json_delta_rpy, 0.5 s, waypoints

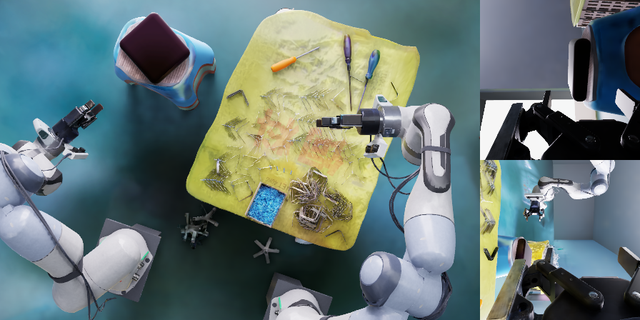R 581 -124 276, -34 94 0, 0 0 100, 88. L 428 547 44, 87 -50 0, 0 -1 -100, 88. Camera 410 51 1592, 0 0 -100, 33 -94 0

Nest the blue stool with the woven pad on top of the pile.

{"right": {"position": {"x": -0.8, "y": -0.5, "z": 0.6}, "rotation": {"roll": 0.2, "pitch": 0.3, "yaw": 0.0}}, "left": {"position": {"x": 0.6, "y": -1.6, "z": 4.8}, "rotation": {"roll": 0.5, "pitch": 0.0, "yaw": 0.0}}}
